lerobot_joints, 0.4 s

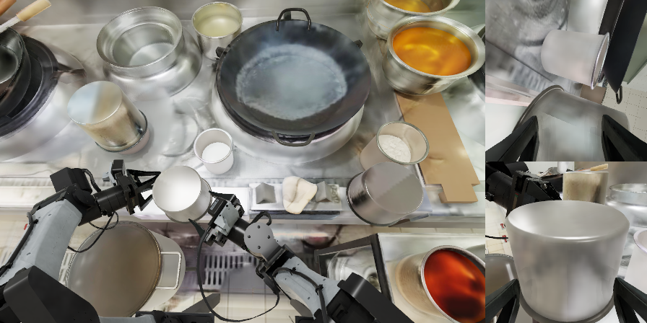R joints 45 101 29 66 -14 -2, 286 128 139, 52 85 -9, 85 -52 0, 81. L joints 33 101 65 -45 65 -16, 357 263 135, 55 -72 -41, 34 -26 90, 53. Camera 152 -2 709, 42 5 -91, 2 -100 -5
{"right_j1.pos": 44.6, "right_j2.pos": 100.9, "right_j3.pos": 29.4, "right_j4.pos": 66.0, "right_j5.pos": -13.9, "right_j6.pos": -1.6, "right_grip.pos": 82, "left_j1.pos": 33.3, "left_j2.pos": 101.1, "left_j3.pos": 65.1, "left_j4.pos": -45.1, "left_j5.pos": 65.4, "left_j6.pos": -16.2, "left_grip.pos": 54}

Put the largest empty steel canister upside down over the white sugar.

{"right_j1.pos": 45.9, "right_j2.pos": 102.2, "right_j3.pos": 32.2, "right_j4.pos": 66.9, "right_j5.pos": -14.4, "right_j6.pos": -1.5, "right_grip.pos": 73, "left_j1.pos": 30.5, "left_j2.pos": 98.7, "left_j3.pos": 61.6, "left_j4.pos": -51.4, "left_j5.pos": 68.7, "left_j6.pos": -18.1, "left_grip.pos": 53}
